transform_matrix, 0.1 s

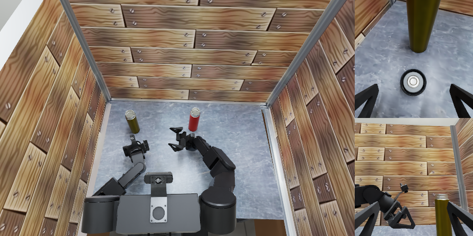R 452 -40 203, 7 80 59, 100 -9 0, 99. L 445 181 118, 75 23 -62, 29 -96 1, 100. Camera -93 -45 1311, 52 -3 -86, -3 -100 1
right matrix: -0.052 0.996 0.071 0.452 -0.591 -0.088 0.802 -0.040 0.805 -0.001 0.593 0.203; gripper: 0.099
left matrix: 0.589 0.292 0.754 0.445 0.184 -0.956 0.227 0.181 0.787 0.005 -0.617 0.118; gripper: 0.100

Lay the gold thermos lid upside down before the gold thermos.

done
